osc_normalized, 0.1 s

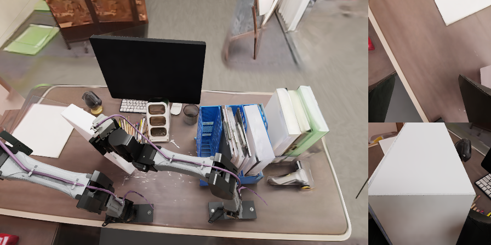R 242 301 319, 59 80 -11, 80 -59 1, 63. L 123 560 357, 42 59 -69, 82 -57 1, 87. Camera -127 -7 976, 54 -2 -84, -3 -100 0

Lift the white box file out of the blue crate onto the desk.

[-0.005, 0.025, -0.053, -0.008, 0.007, 0.011, 0.51, 0.000, 0.000, 0.000, 0.000, 0.000, 0.000, -1.00]
